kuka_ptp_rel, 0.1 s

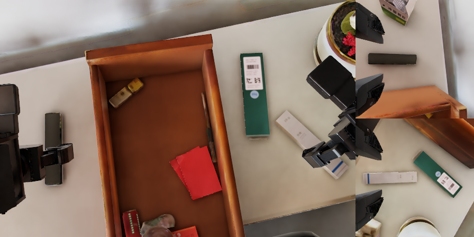R joints -1 -43 16 -120 -57 87 -17, 290 -267 107, 16 9 -98, 50 -86 1, 63. L joints -4 20 -1 -111 42 88 20, 388 256 104, 33 -5 -94, -15 -99 0, 64. Camera 165 44 976, 25 -6 -97, -23 -97 0

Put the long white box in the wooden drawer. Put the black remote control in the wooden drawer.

R: PTP_REL {A1 -1.06, A2 -0.42, A3 1.67, A4 1.27, A5 -0.12, A6 -0.79, A7 0.46}
R: GRIP(62.1)
L: PTP_REL {A1 -0.99, A2 1.39, A3 -1.22, A4 2.01, A5 2.16, A6 -0.86, A7 0.90}
L: GRIP(62.9)
